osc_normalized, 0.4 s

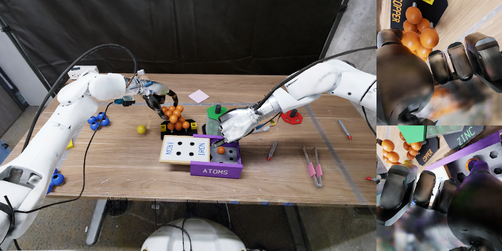R 461 -89 90, 35 20 -91, 26 -96 -11, 38, tips -24 -137 242, -22 -187 242, -3 -138 146, 20 -138 142, 36 -148 131. L 582 106 116, -11 -31 -94, 95 -32 -1, 56, tips -34 135 232, -36 204 233, -6 148 137, 11 154 131, 27 162 117. Camera 30 23 631, 68 1 -73, 1 -100 -1

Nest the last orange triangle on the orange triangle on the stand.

[0.000, 0.000, 0.000, 0.000, 0.000, 0.000, 0.15, 0.000, 0.000, 0.000, 0.000, 0.000, 0.000, 0.000, 0.000, 0.000, 0.000, 0.000, 0.000, 0.000, 0.000, 0.000, 0.028, -0.057, -0.076, 0.005, -0.001, -0.053, 0.13, 0.000, 0.000, 0.000, 0.000, 0.000, 0.000, 0.000, 0.000, 0.000, 0.000, 0.000, 0.000, 0.000, 0.000, 0.000]
